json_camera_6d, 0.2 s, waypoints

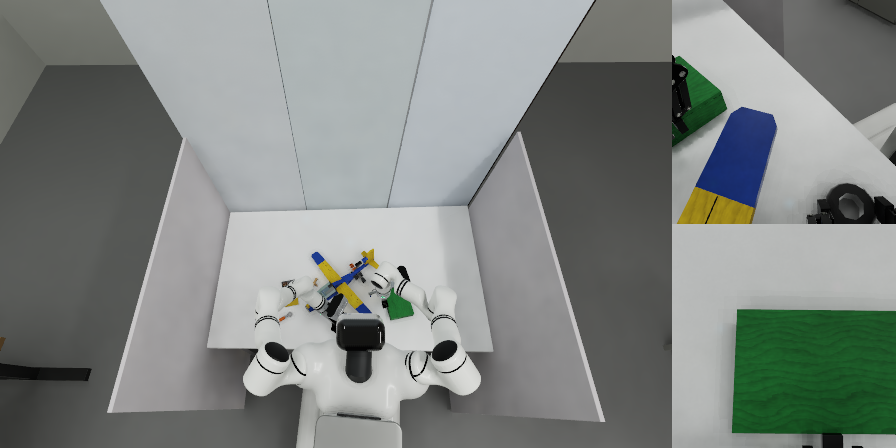R 197 323 1484, 11 44 89, 21 87 -46, 30. L 44 433 1460, 54 64 54, -52 77 -38, 44. Camera 1522, -2 -46 -89
{"right": {"position": [0.197, 0.323, 1.484], "rotation": [0.972, -0.233, 0.000, 0.208, 0.866, -0.455], "gripper": 0.030}, "left": {"position": [0.044, 0.433, 1.460], "rotation": [0.661, 0.073, -0.747, -0.518, 0.765, -0.383], "gripper": 0.044}}

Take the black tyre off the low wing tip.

{"right": {"position": [0.197, 0.323, 1.484], "rotation": [0.973, -0.233, -0.002, 0.206, 0.866, -0.455], "gripper": 0.032}, "left": {"position": [0.044, 0.436, 1.463], "rotation": [0.662, 0.072, -0.746, -0.518, 0.763, -0.386], "gripper": 0.000}}
